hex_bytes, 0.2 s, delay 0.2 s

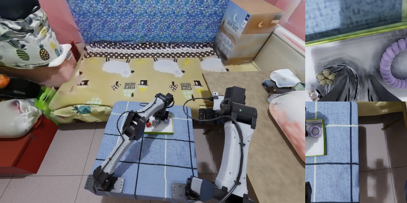R 289 542 344, 5 87 49, 100 -1 -8, 98. L 74 850 515, 0 100 1, 98 0 -21, 22. Camera 869, 2 78 63, 100 -2 0

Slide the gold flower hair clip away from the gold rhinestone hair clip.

8008008008008008000007FD7FF804800800800C80
